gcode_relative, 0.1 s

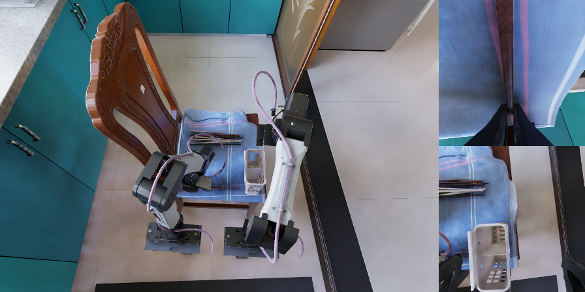R 282 -201 311, 46 -1 -89, -2 -100 0, 90. L 201 129 18, -2 36 -93, -100 -1 1, 5. Camera -140 -36 970, 50 3 -87, 6 -100 0

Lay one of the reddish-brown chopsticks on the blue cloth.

T2 G91 G1 X-0.4 Y-0.1 Z-0.7 A0.0 B0.0 C0.0 S0.0
